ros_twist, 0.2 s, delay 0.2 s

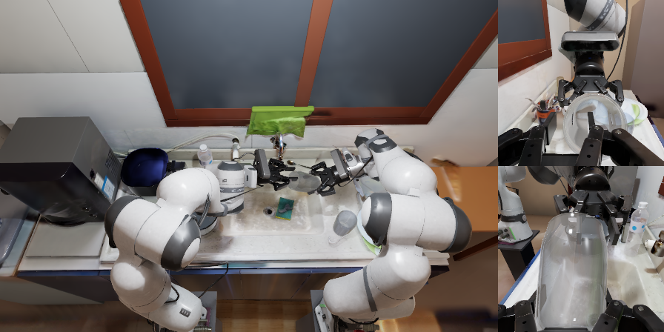R 439 -197 248, -12 89 -44, 99 14 0, 70. L 462 -137 300, 13 -97 -23, -99 -14 0, 43. Camera -124 42 1277, 54 0 -84, -1 -100 0

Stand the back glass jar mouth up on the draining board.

right_twist: {linear: {x: 0.000, y: 0.000, z: 0.000}, angular: {x: 0.00, y: 0.00, z: 0.00}}
right_gripper: {position: 0.030}
left_twist: {linear: {x: -0.002, y: -0.007, z: -0.002}, angular: {x: 0.00, y: 0.00, z: 0.00}}
left_gripper: {position: 0.000}
